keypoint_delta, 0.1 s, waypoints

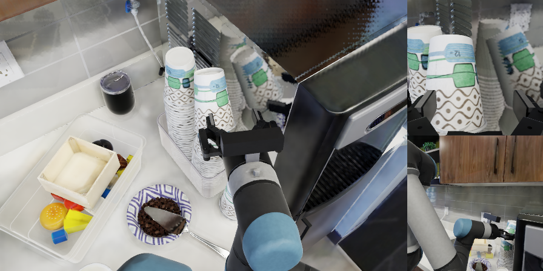R 55 581 434, -13 26 96, 99 0 14, 74. Camera 895, 0 83 56, 100 0 0

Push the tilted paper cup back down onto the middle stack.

R488484508500500501500500501
